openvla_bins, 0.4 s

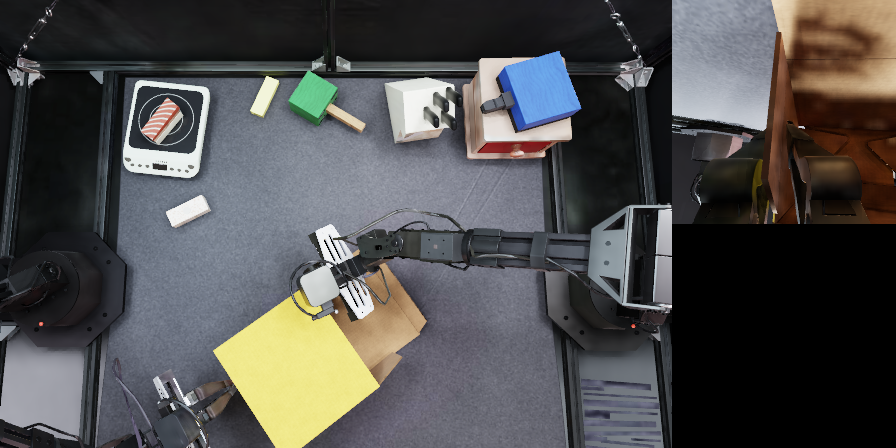R -56 112 782, -69 38 62, 45 89 -4, 3. L -166 264 761, 74 -35 57, -50 -85 13, 0. Camera 857, 0 -14 -99

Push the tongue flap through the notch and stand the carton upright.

128 127 127 128 128 128 0 101 142 117 125 122 129 0
